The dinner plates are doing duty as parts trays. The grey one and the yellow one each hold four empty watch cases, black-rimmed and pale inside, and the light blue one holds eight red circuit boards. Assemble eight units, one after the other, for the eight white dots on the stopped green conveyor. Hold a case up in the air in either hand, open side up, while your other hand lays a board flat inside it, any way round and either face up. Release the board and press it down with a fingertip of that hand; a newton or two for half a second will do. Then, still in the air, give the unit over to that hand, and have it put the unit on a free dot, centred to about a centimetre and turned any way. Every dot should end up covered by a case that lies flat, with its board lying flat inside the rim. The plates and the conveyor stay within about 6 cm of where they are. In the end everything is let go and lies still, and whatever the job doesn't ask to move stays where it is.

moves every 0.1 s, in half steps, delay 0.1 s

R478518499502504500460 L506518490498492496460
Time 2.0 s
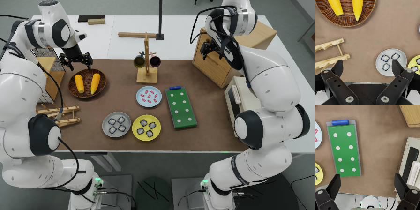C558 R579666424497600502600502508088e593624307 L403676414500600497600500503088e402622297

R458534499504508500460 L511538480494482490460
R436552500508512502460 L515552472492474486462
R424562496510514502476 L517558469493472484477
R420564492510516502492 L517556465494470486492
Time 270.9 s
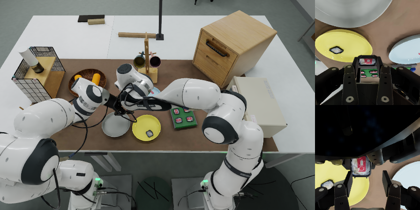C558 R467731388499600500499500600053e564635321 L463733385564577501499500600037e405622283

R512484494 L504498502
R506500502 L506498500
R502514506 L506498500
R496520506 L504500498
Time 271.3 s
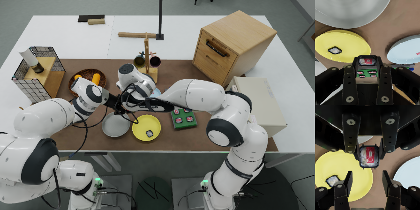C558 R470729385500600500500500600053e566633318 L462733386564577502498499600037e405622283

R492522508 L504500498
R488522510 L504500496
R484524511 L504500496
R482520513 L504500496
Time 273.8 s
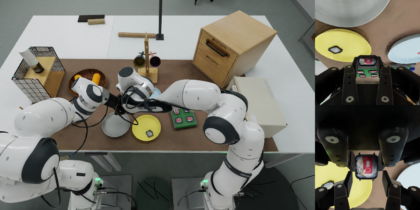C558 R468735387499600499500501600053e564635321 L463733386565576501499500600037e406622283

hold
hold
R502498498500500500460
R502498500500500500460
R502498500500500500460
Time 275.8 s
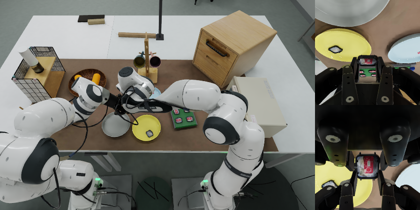C558 R469735386500600499500501600037e565635320 L463732385565576501499500600046e405622283

R518500501 L488500502
R536500501 L478496501
R562502514500498500490 L472494497
R579502524 L468492495500502500500
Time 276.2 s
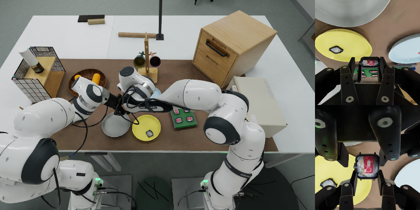C558 R471735387501600500501500600037e566634320 L463732385564577501499500600048e405622283

R585502529500494502490 L468492491
R585502533500492504490 L484500488500510500500
R581504533500492506490 L500506484500518500500
R579504534500492506490 L513510482502526500500
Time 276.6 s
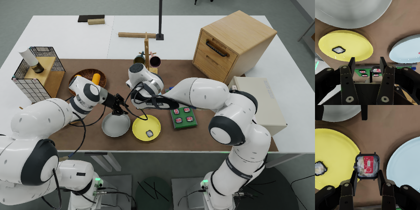C558 R485735393503600499499501600037e570632318 L461731384564577498502501600048e405622282

R557506524500494508490 L514510490502524500500
R557506526502494508490 L522512497502526500500
R559506528502492508490 L528514499502528500500
R569506534502492506490 L532518501502532498500
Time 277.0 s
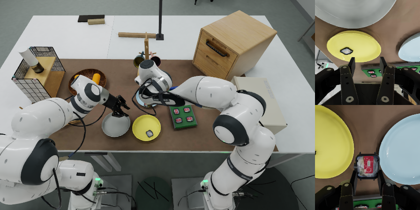C558 R496735399503600499498501600037e574630317 L462732380563577492512501599048e405622283

R555506528500492506490 L528518505502526498500
R555506532500492508490 L528518505500526498500
R557508534502492508490 L530518505500528498500
R565508538502492508490 L532518503500532498500
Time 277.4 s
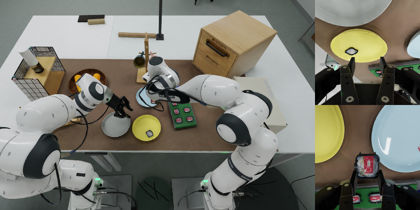C558 R507735404503600499495501600037e577629317 L466733378562577484524501597048e406622287

R553508530502494506490 L528516507502528498500
R555508532502494506490 L530518507502528498500
R555508534502492508490 L530520505502530498500
R563510540502492508490 L534520501500532498500
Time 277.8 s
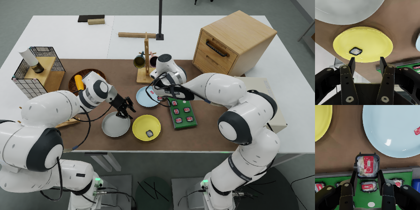C558 R518736410503600499493501600037e580629317 L470735377559577477536501593048e407622292

R551510534502494508490 L528518505500526496500
R553510536502494506490 L530518507500528496500
R555512538502492506490 L530520505500530496500
R561514542502492506490 L534520503500532496500
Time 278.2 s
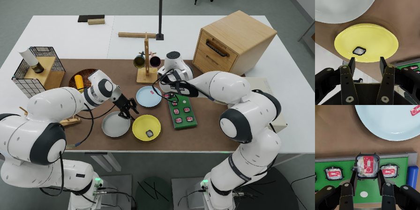C558 R528737416503600499491502600037e582629318 L474736375556577469547501588048e408622297

R549514536502492508490 L530518507500526496500
R551518540502492508490 L530518507500528496500
R551522544502492508490 L530520505500530496500
R558526550502492506490 L534522503500532496500
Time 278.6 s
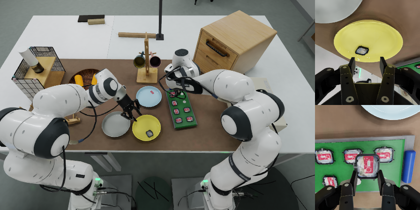C558 R539737421503600499489502599037e584629319 L477738373551577462558501582048e409623302

R545526543502494506490 L530520507500526496500
R545532547502494506490 L532522505500528496500
R542536549502494506490 L532522505500530496500
R542538551502494508490 L532522505500532496500
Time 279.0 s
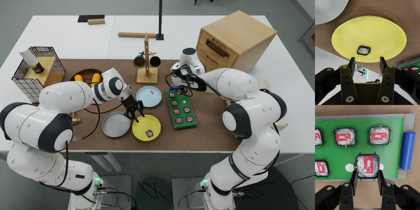C558 R551740426503600498487502599037e586630321 L482740372545577456569501573048e411624308

R532534549502494508490 L530520507500526496500
R515540542504494506490 L532522507498528496500
R499544534504496506490 L530524505498530496500
R491546528504496506490 L530526505498530496500
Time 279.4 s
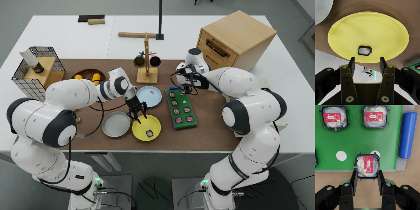C558 R557744429503600499486502599037e588631324 L485742371540578451576502565048e412626312

R489542524502496506490 L528524507498526494500
R491538522502496504490 L526524509498522494500
R491532520502496504490 L522524509498518494500
R489530520504496504490 L520522509498516494500
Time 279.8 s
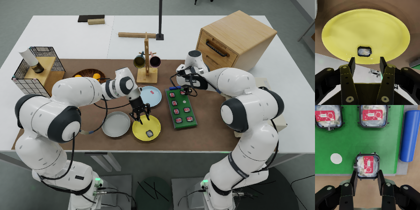C558 R557748430502600498486502599037e587632326 L488744370534578447583502556048e414628317

R489526520504496504490 L518520509498514494500
R489526520504496504490 L516520508500510496500
R491528518504496504490 L514522508500508496500
R491524518504496504490 L512520508500506496500
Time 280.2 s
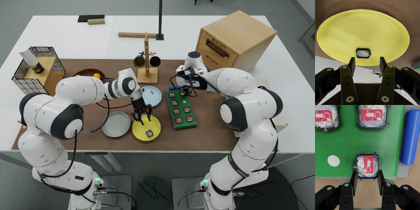C558 R557751431502600498486502599037e587633328 L489746369532577445585502553048e415629320

R492520516504496504490 L510516510500506496500
R492516516 L508514512500506494500
R492514516 L508512514500504494500
R492514516 L508512514500504494500
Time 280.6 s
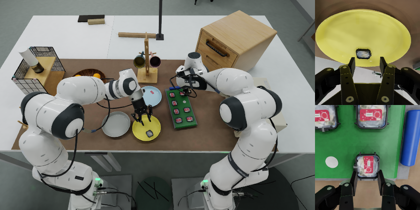C558 R557752431501600498486502599037e587633328 L489747369532577445585502552048e415629321

R492514514 L508510512500504496500
R494512512 L508510512
R494510508 L506508510
R494504504 L502504506
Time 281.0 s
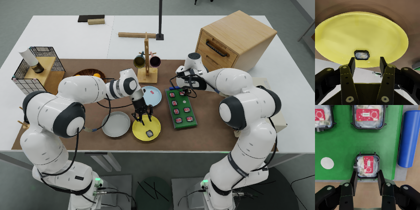C558 R557753432501600500484500599037e587634329 L490748370532576444586501551048e416630322

R494500502
R494496500
R496496500
R498496500
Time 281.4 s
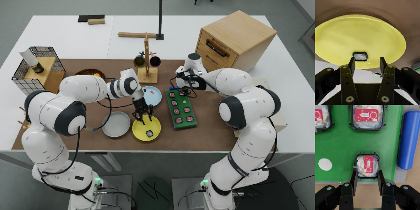C558 R556754433500600500484500599037e587634330 L491749371532576444586501550048e416631324

hold
hold
hold
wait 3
R500500498498500500514
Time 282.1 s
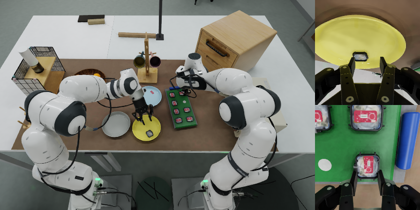C558 R556753433500600500484500599037e587634330 L491749371532576444586500550048e416631324

R500500498498500500510
R500500498498500500510 L498500496
L498502496
R500488498 L498502496
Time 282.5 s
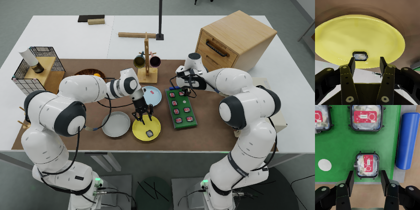C558 R556753433499600500484500599048e587634330 L491748371532576444586500550048e416631323

R500476498 L498502496
R488458500502510500500 L501504482
R476442499504518500500 L505504468
R452442499508534502500 L509506452
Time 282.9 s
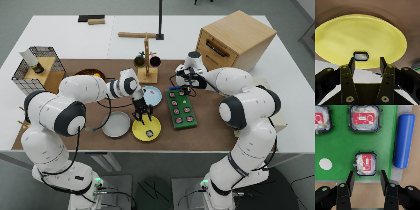C558 R555750434499600500486500599047e587634329 L490749369532576443587501550048e416630322

R430448498510544504500 L516508442
R414464495510550504500 L520512443
R408478497512552506500 L522514449504496496500
R406490503512554506500 L517518463504494496500
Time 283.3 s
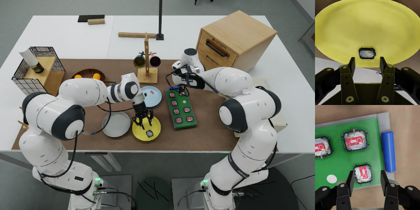C558 R543743434497600504508496600047e585632326 L491751361529576443587503548048e416629319

R408496509514556508500 L515520474502494494500
R410502513514556508500 L514514486502494494500
R411510517516556508500 L514508494502496494500
R411516521516554508500 L516502498502496494500
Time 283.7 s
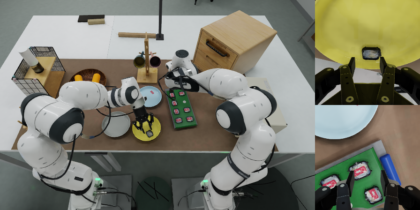C558 R530742433493599509531493595047e582633326 L491753358530577443587503549048e416628317

R411522523514554508500 L518500501502498494500
R413524523514554510500 L518498501502498494500
R417524525514552508500 L518500501502498494500
R441520524512538506500 L514500500
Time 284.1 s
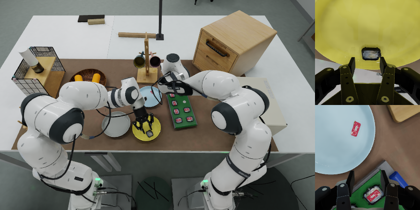C558 R516744434491598516555492583047e578634327 L491753358531577444587502550048e416628317

R449518524510534506500 L508506500
R457516525510530506500 L504510500
R461516523510528504500 L502512500
R465516521510524502500 L500512502
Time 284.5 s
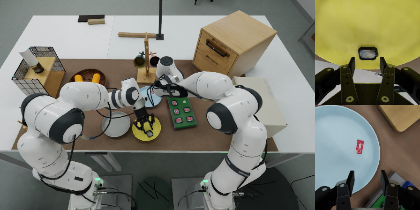C558 R507746435489597520569494572047e574637329 L493754358532577445586500550048e417628317

R469516517510520502500 L502514502
R475514517510516500500 L502514502
R481514517508512500500 L504516502
R481512517508512500500 L504516502
